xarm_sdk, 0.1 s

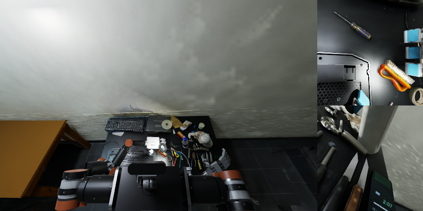R 276 -490 110, 77 -3 -64, 3 100 0, 141, tips -102 -34 149, -164 -200 127, -135 -219 125, -105 -237 123. L 330 7 78, 9 19 -98, 58 -81 -10, 88, tips -102 52 142, -125 156 144, -97 173 143, -66 183 140. Camera -57 -63 1253, 63 3 -78, 1 -100 -3
right.set_servo_cartesian([276.1, -490.4, 110.1, 179.9, 50.1, 177.9])
right.set_gripper_position(846)
right.move_thumb(-101.6, -33.8, 149.4)
right.move_index(-163.8, -200.4, 126.9)
right.move_middle(-134.7, -218.9, 125.0)
right.move_ring(-105.2, -236.7, 123.0)
left.set_servo_cartesian([329.6, 6.6, 78.4, -174.0, -10.7, 34.3])
left.set_gripper_position(513)
left.move_thumb(-102.0, 51.8, 142.5)
left.move_index(-124.8, 155.7, 143.9)
left.move_middle(-97.3, 173.0, 142.6)
left.move_ring(-65.6, 182.8, 139.6)

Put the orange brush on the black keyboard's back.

right.set_gripper_position(843)
right.move_thumb(-101.6, -33.7, 149.4)
right.move_middle(-134.7, -219.0, 124.9)
right.move_ring(-105.4, -237.0, 122.8)
left.set_servo_cartesian([329.5, -27.8, 65.7, -179.4, -10.9, 42.4])
left.set_gripper_position(454)
left.move_thumb(-101.9, 53.2, 141.9)
left.move_index(-121.4, 150.4, 143.9)
left.move_middle(-94.0, 167.4, 142.6)
left.move_ring(-62.7, 177.4, 139.1)
